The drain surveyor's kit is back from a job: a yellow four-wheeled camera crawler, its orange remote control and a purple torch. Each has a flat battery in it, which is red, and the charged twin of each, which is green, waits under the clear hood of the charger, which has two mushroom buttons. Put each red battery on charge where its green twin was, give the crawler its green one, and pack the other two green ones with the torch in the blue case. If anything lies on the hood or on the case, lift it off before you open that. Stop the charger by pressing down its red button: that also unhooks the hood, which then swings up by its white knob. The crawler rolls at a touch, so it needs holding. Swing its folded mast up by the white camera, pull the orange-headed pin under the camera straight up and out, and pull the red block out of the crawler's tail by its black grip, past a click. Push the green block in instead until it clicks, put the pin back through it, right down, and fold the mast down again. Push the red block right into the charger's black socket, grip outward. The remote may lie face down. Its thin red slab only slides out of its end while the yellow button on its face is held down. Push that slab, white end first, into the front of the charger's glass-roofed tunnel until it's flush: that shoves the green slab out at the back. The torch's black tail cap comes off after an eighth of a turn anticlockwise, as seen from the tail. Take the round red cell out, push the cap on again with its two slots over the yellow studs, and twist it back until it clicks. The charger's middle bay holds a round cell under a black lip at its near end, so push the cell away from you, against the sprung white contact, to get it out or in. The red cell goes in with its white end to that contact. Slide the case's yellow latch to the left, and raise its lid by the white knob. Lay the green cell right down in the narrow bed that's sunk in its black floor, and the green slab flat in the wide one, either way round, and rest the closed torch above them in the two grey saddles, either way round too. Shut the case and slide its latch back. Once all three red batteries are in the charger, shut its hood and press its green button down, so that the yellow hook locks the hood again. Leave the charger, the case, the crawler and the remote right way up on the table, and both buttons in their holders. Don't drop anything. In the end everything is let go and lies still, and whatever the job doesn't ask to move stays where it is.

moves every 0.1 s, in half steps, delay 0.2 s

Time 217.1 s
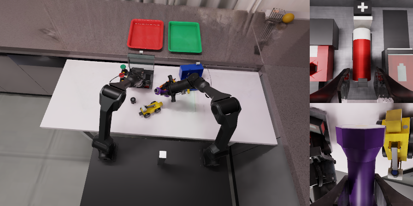C563 R517718378426567506510520403030 L480744411504587550600500492031

L481448439478518509500
L477462429467526514500
L474474425463528514500
L472484425461530514500
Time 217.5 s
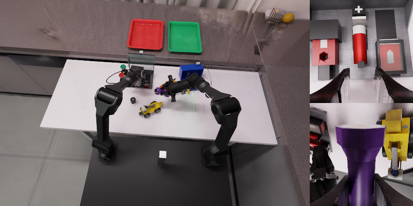C563 R517718378426567506510520403030 L480735406505587548599501487031

L475486427461532512500
L474502425463530512500
L477514427464526510500
L481522435468522507500
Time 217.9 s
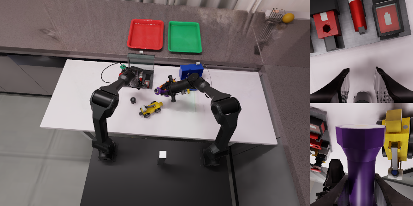C563 R517718378426567506510520403030 L475730394505596528595505468031

L483528439470516507500
L485528445474512505500
L486526451476510505500
L488524457478508505500
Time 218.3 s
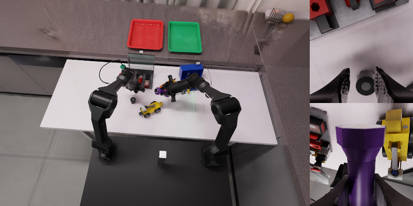C563 R517718378426567506510520403030 L473731386503598517590505456031

L488522459478506503500
L490522458478506503500
L490522458478506503500
L490522458478504503500
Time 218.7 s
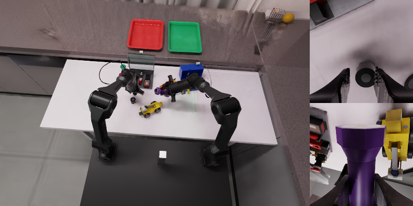C563 R517718378426567506510520403030 L472732383502599513587504452031

L490520462480504503500
L492518466482502503500
L493516470484500503500
L495516472484498501500
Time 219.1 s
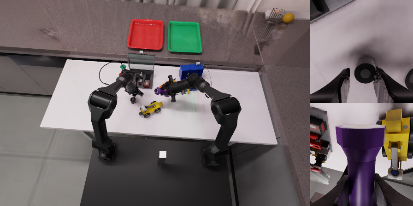C563 R517718378426567506510520403030 L471733381502599510586504449031

L495516472484498501500
L495516474484498501500
L495514478486500501500
L497512484490500500500
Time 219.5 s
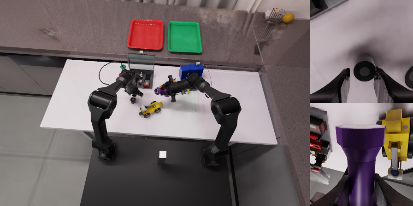C563 R517718378426567506510520403030 L471733380502600508586503449031

L498510490494500502500
L500508494
L500506498
hold
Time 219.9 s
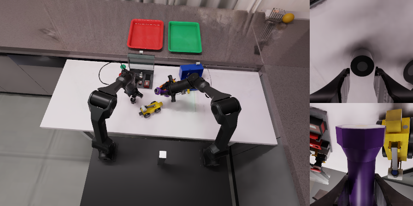C563 R517718378426567506510520403030 L470734378501600504586501449031

hold
hold
hold
L498500500500500500525
L498500500500500500525
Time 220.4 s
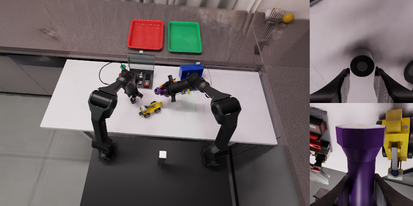C563 R517718378426567506510520403030 L470735378501600503586501449030

L500500500500500500513
hold
hold
hold
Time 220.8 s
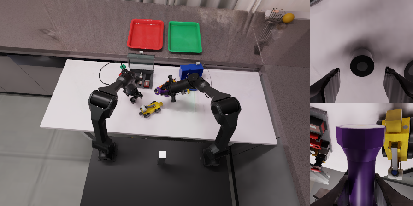C563 R517718378426567506510520403030 L470735378501600503586501449055

L500516500
L502530500
L504536500
L506534504
L506528506
L506522506
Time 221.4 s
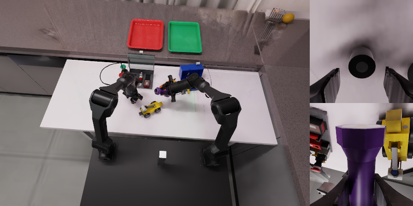C563 R517718378426567506510520403030 L469739376500600501586500449055

L506518506
L508516506
L508518506
L506518506
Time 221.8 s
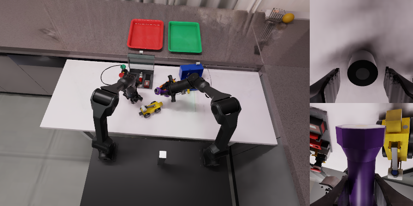C563 R517718378426567506510520403030 L469743376500600501586501449055

L506514506
L506506506
L506502506
L506500504
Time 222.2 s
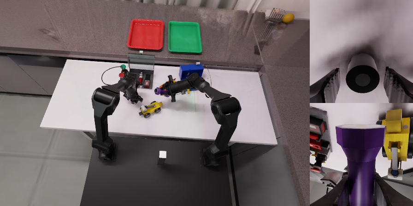C563 R517718378426567506510520403030 L469745377500600501586501449055

L506500504
L506500506
L506500504
L504500502
hold
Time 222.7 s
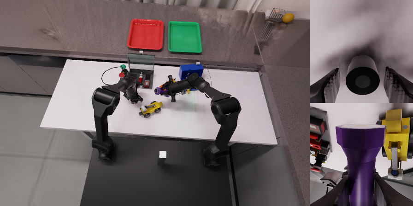C563 R517718378426567506510520403030 L470745377500600502586501449055

hold
hold
L502500500500500500460
L502498500500500500460
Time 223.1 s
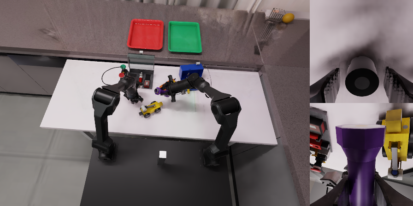C563 R517718378426567506510520403030 L470746377501600503586501448055

L500500500500500500460
L500500502500500500465
L500498502500500500465
L500498500500500500465
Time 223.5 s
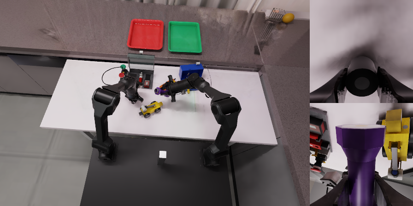C563 R517718378426567506510520403030 L470746377501600503586501448035

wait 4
L500468502
L500436502
L518404499505502486490
L534386494509506474490
L554384491512510463490
